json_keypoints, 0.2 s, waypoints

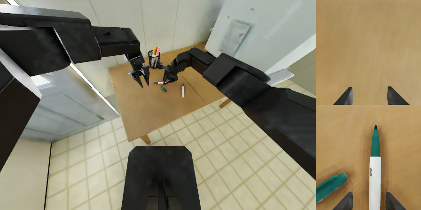R 659 -26 27, -2 50 -87, 100 3 0, 32. L 568 95 91, -41 -29 -86, -58 82 0, 33. Base. Camera 220 25 470, 50 -1 -87, -1 -100 0
{"right": {"points": [660.8, -85.2, 131.0, 632.9, -26.4, 26.9, 684.5, -25.0, 26.6]}, "left": {"points": [617.3, 130.4, 194.5, 552.7, 117.1, 90.8, 583.6, 73.6, 90.9]}, "base": [0.0, 0.0, 0.000]}

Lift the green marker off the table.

{"right": {"points": [662.1, -84.2, 123.3, 634.2, -25.6, 19.1, 686.5, -24.2, 19.0]}, "left": {"points": [617.3, 130.3, 194.6, 552.5, 117.5, 90.8, 584.0, 73.0, 90.9]}, "base": [0.0, 0.0, -0.001]}
